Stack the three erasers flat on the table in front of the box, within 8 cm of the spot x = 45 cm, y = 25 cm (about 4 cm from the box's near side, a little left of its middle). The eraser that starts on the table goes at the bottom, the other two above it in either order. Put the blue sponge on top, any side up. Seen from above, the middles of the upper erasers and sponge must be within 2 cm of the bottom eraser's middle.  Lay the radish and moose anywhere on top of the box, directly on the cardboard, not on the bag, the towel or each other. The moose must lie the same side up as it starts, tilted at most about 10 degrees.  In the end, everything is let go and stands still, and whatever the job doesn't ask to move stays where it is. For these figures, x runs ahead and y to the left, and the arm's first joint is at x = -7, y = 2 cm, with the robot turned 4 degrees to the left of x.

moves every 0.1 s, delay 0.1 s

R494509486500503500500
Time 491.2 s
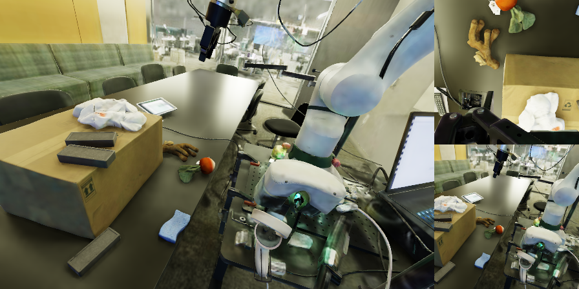C532 R492522423479598505482502402091e610436365

R489518473499506500500
R480531453499512500500
R473540440499516500500
R469546432498520500500
R468548431497523500500
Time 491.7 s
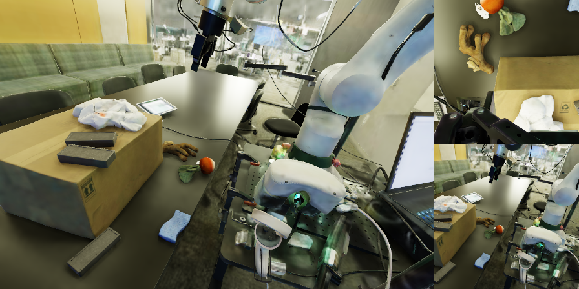C532 R488530410481598507471502404091e607436364

R468548432497526500500
R467548433496528500500
R467548433496530500500
R466548434495532500500
R464547435496533500500
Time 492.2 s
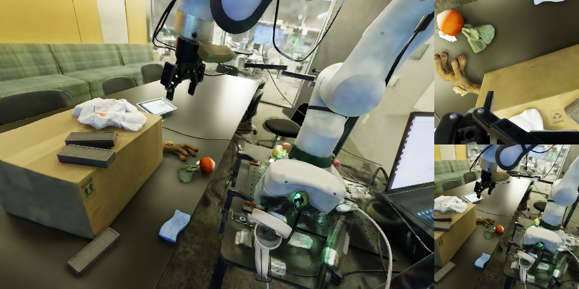C532 R478548383485598510442499419091e593434363

R462546437496534499500
R460546437496534499500
R458547436496535499500
R457548435495535499500
R456549433495535499500
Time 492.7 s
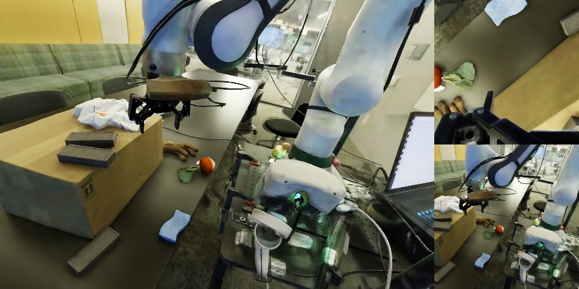C532 R468564358490599513413497450091e571435365

R457550431495535499500
R458551429495535498500
R458552430496534497500
R458554435497533497500
R455559442498532497500
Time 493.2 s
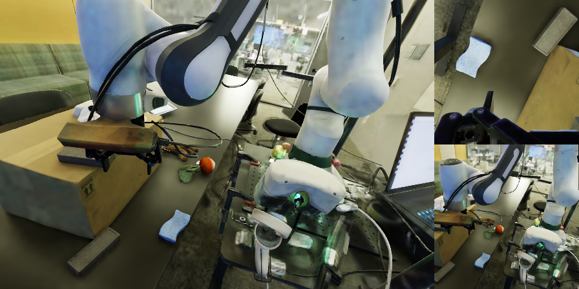C532 R456581331495600508400495492091e545446368

R453564448499530497500
R449571461500528497500
R447576471500527497500
R445580484500525498500
R446583492500523498500
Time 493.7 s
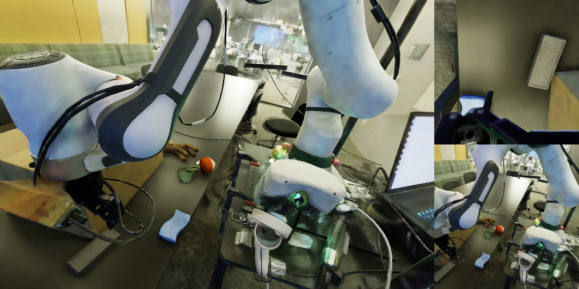C532 R443604314500600505404499528091e523467361

R454575496500518499500
R462566495500514499500
R473542494500509500500e486548480
R480522492500506500500e494529483
R486506492500503501500
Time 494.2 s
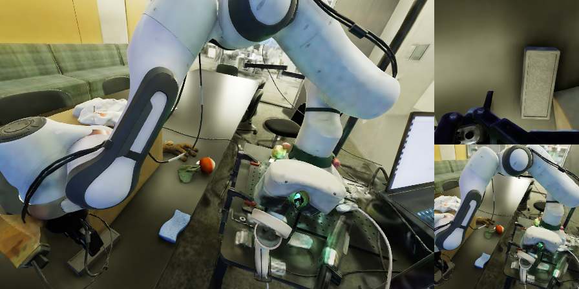C532 R432629314503600505411501545091e512489356

R489498493
R492496496
R494498499
R496499500
hold
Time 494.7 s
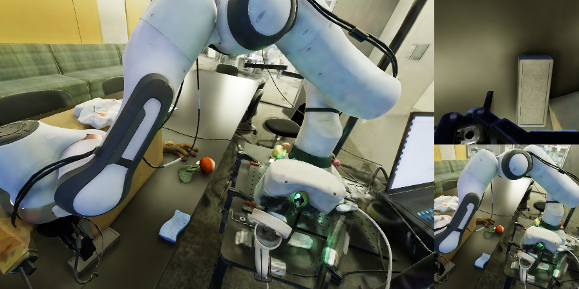C532 R429629313502600504412499547091e511492353

hold
R501502500
hold
hold
hold
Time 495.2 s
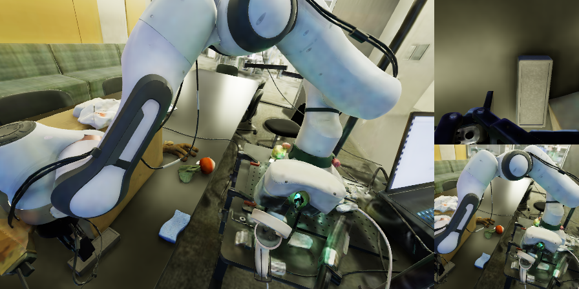C532 R428630312502600505412500547091e511492353

hold
hold
R499513504
R498527508
R497544511500499500500
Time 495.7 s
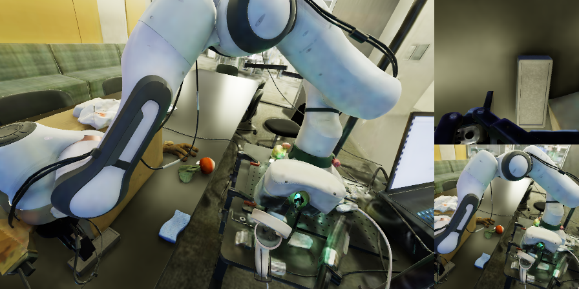C532 R428631313503600505411500546091e511494353

R496556511
R494557507
R492554503e496547491
R491537499498499503500e498534491
R490521496499499503500
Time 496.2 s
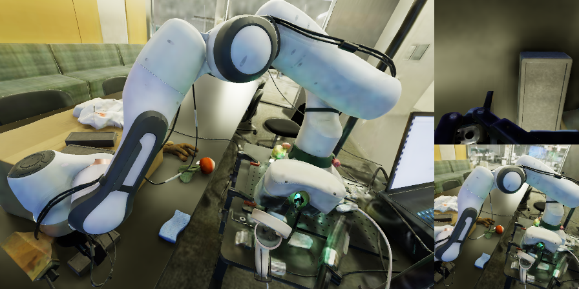C532 R430647318505600506411502546091e509505353

R490508494499500503500
R491501494499500503500
R493499497499500503460
R495499499499500502460
R496500500499500502460
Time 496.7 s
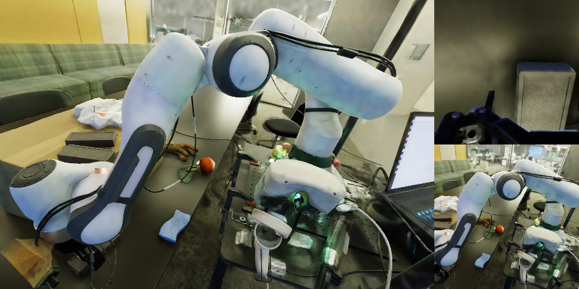C532 R429652317504600506411501545083e509511350

R497500500499500502460
R498500499499500501460
R500500499499500501460
R501500499499500500460
R501500500500500500460
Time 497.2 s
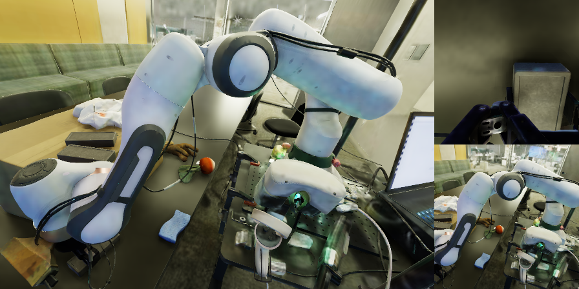C532 R427652317503600505411500545053e509511350

R503491500500500500460
R504482499
R518470495500497500490
R534458492500494499490e511441493
R550455492501488499490e515430493
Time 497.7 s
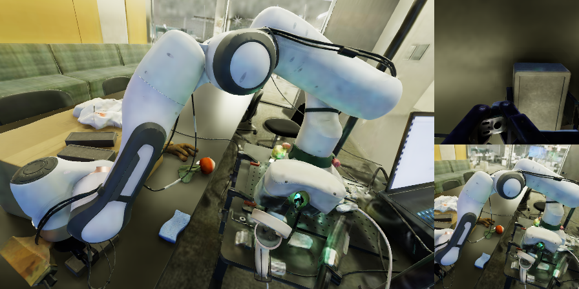C532 R427651316501600504411499545053e509509350

R560456495501484498490
R564463510502481498490
R564470525503478499490
R561479547503473499490
R560484561502469499490
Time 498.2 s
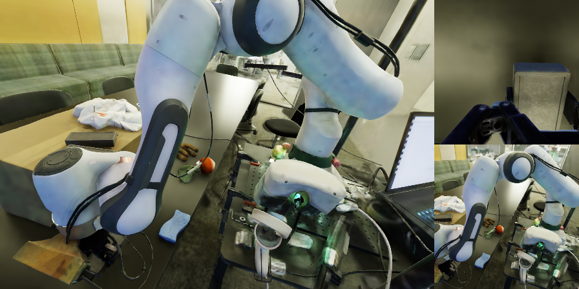C532 R443641314501600504403500524053e512491350

R551489570501468499490
R542492573501469499490e507467535
R524496566501473500490e503480533
R510500558501476500490
R501509540501482500490
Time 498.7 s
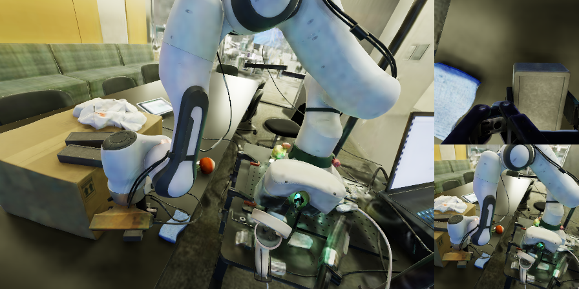C532 R456642339499600505401500488053e513483360

R498519528500488500490
R502524513500492500490
R506527503500495500490
R508521498501496500490
R508514497501497500490
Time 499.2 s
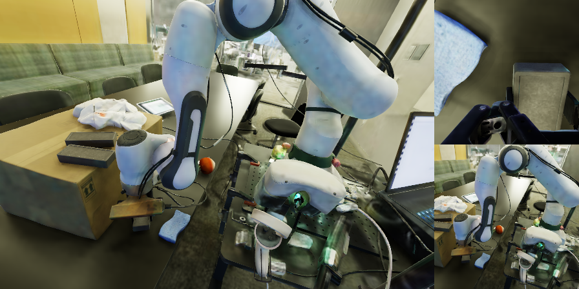C532 R457648349499600504403500477053e511486366

R504506498
hold
hold
hold
hold
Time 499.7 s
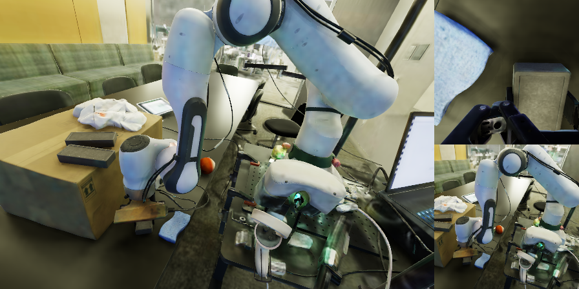C532 R458651348499600504403500475053e511489365

hold
hold
hold
hold
hold
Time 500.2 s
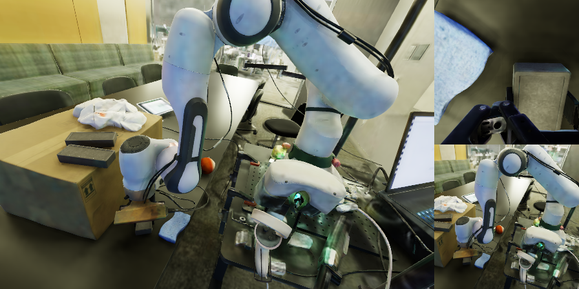C532 R458651348498600505403500474053e511489365

hold
hold
R500500501500500499524
R500501501500500499524
R501502501500500499524
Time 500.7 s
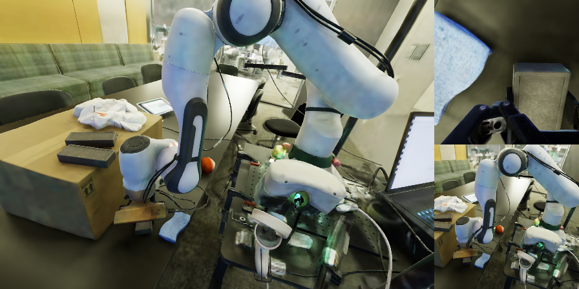C532 R458651348498600505403500475053e511489365

R501502500500500499518
R501489500500500499508
R501475499
R500450498500494499500
R502427496500488498500
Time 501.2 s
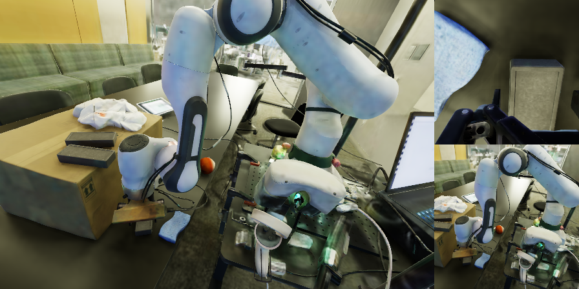C532 R457649348498600505403499475077e512486365

R506410496499478497500
R510402498499471497500
R512401502499465497505
R513403505499461496505
R505409507499458496507
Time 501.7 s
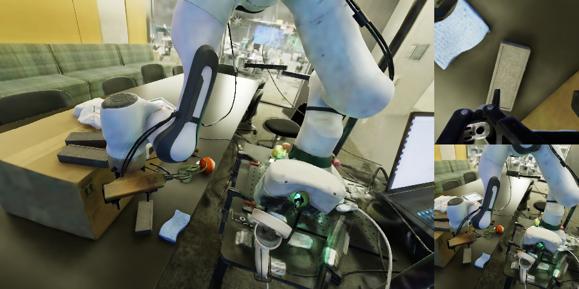C532 R452619345497600505414499449080e522467371

R497414507498456496500e545455516
R484420508498455496505e535467512
R475425507498455495500
R462431507497457495500
R452436506496459495500
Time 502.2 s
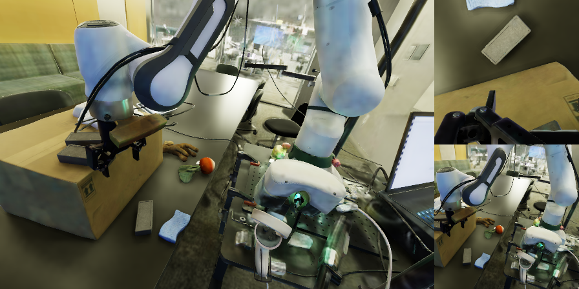C532 R446590348497600505448502415087e535453377

R446442506495463496500
R442447505495467496500
R451467501494475496500
R460485497494483495500
R476500493493489495500
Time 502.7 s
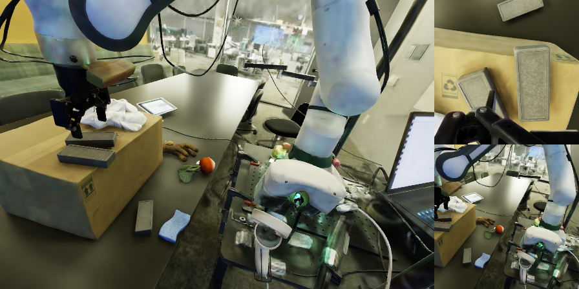C532 R426565355497600506490505401087e534454380

R486506492494493496500
R493506491495495497500
R497503491496495497500
R499500491496495498500
R499499492496496498500
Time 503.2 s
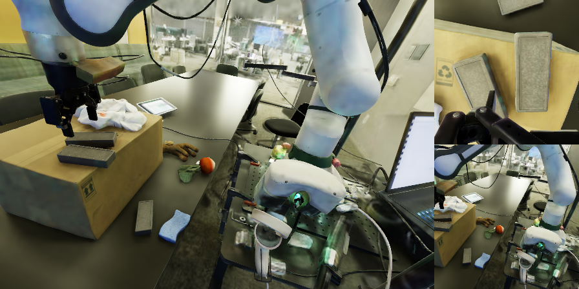C532 R422566355499600503494503400087e530458381

R499499493497497498500
R500500496497498499500
R500501498
hold
hold
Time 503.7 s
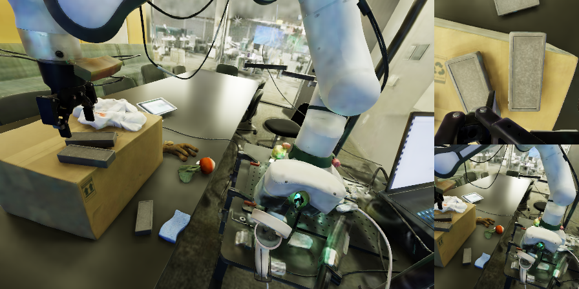C532 R421566353500600501498501400087e529459381

hold
hold
hold
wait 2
R505513501500500500495
R509526502500500500495
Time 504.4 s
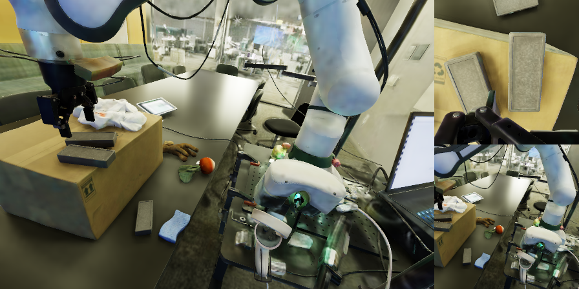C532 R421566353500600500498500400087e529459382

R512541503500500500489
R512552504500500501493
R508553506501500502495
R504551507503500502500
R501535506503501502500
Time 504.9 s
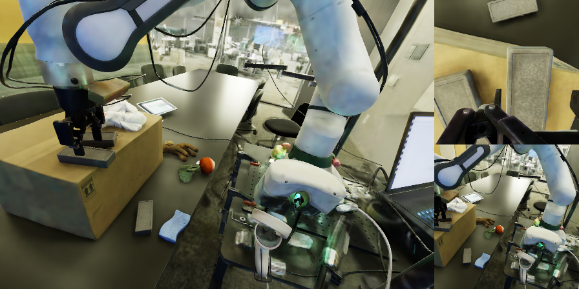C532 R425580352502600497499497400075e527462384

R499521504504501502500
R498509503504502503500
R497502503504502503500
R497500504504502503460
R497500504505501503460
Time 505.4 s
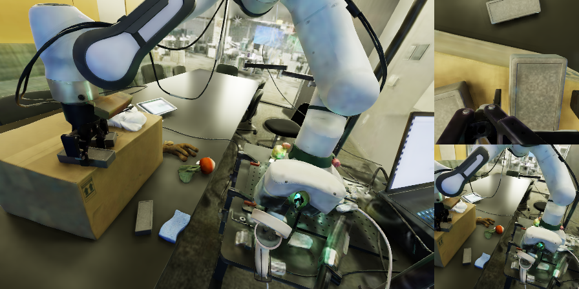C532 R426587353503600496499496400074e524466385

R498500504505501503460
R499499504504501502460
R500498503503501501460
R501497503502501501460
R503489503501500501460
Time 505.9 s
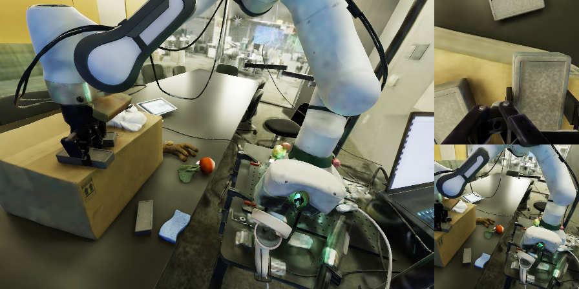C532 R425587353501600499498499400053e524465384

R506481502
R524473499500503500490
R541467495500507499490
R564470490499515499490
R580473487498522499490
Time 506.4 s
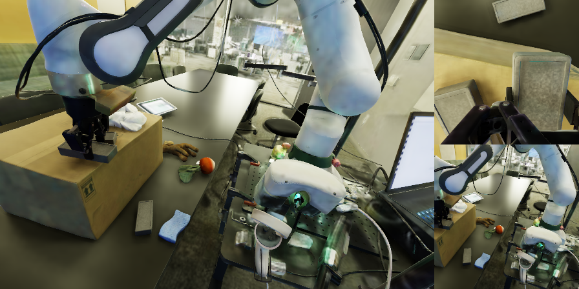C532 R429581353499600502494502400053e530459382

R586488488498526499490
R586501491498528499490
R575521494499530499490
R565537495498532499490
R547555497498535499490
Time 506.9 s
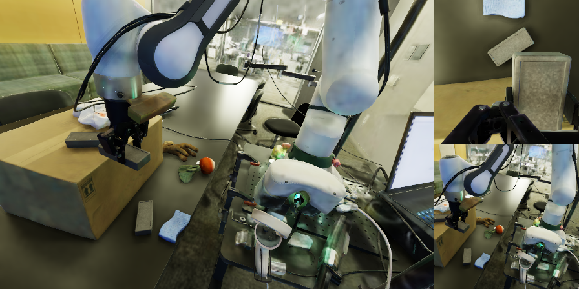C532 R455580349499600502461501408053e544446377

R531567499498537499490e473517496
R512577501498538499490e455532496
R499585499498538499490
R488590499498537499490
R480594500498536498490
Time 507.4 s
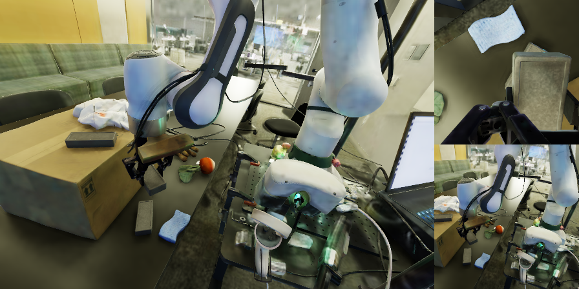C532 R465603351498600501422499437053e537451374

R475594500499532498490
R472594500499528498490
R476583498499520499490
R481572496499513499490
R486554494499508499490
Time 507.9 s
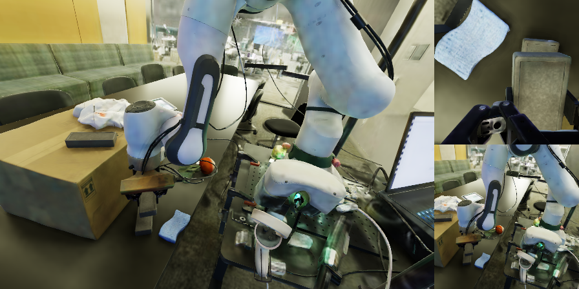C532 R460632353499600501405499470053e519471371

R490539494499504499490
R492525493
R494516494
R495511494
R497510495
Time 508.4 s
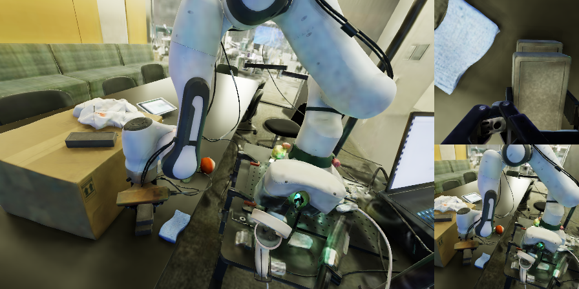C532 R458641353499600501404499473053e514480369

R498510495
R499510495
R500508495
R500505496
R500502497
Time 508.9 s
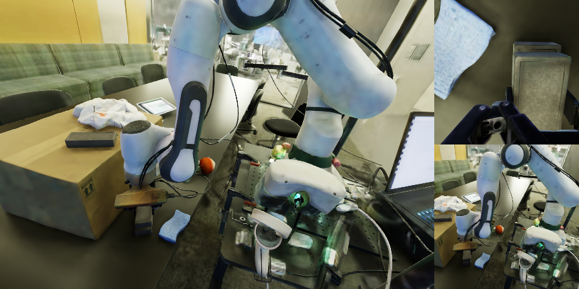C532 R457644352499600500403499475053e513482369

hold
R501497500
R502497501
R502498502
R502497502
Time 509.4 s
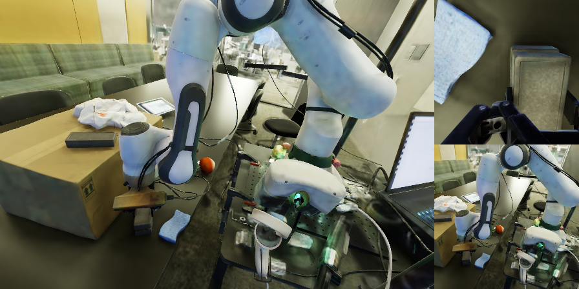C532 R457644351499600500403499475053e512483369

R502497502
R501497501
R501497501
R501497501
R501497501
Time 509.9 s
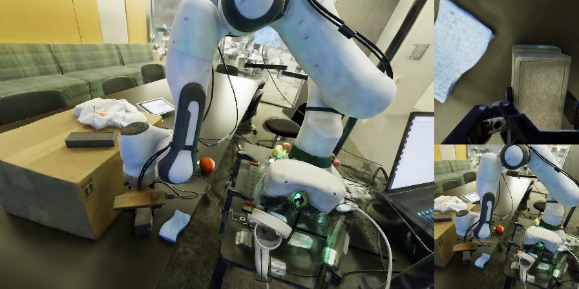C532 R457644351500600500403500474053e513483369

R501498500
R502498500
R502499500
R502500500
R502500500
R502501500500500500524
